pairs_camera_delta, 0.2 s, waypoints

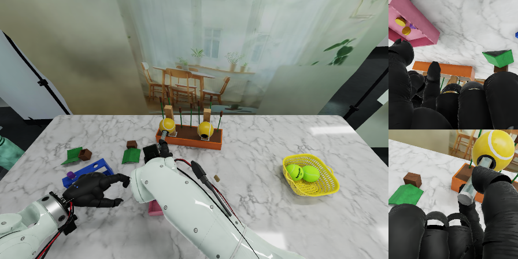R -117 49 587, 13 -75 65, 38 -57 -73, 11, tips 11 -130 195, 5 -153 185, -10 -130 105, 7 -131 92, 23 -123 99. L -225 200 502, 65 52 56, 0 -74 68, 35, tips -29 123 207, -33 171 191, -21 130 100, -12 126 85, 11 123 92. Camera 611, 0 -68 -74

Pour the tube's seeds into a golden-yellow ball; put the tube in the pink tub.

R: position x=+1 y=-12 z=-6 rotation rx=-5.5 ry=-1.1 rz=+0.9 grip=-11 thumb thumb_x=+0 thumb_y=+0 thumb_z=+0 index index_x=+0 index_y=+0 index_z=+0 | L: position x=+0 y=+0 z=+0 rotation rx=+0.0 ry=-0.1 rz=+0.0 grip=+1 thumb thumb_x=+0 thumb_y=+0 thumb_z=+0 index index_x=+0 index_y=+0 index_z=+0 little little_x=+0 little_y=+0 little_z=+0
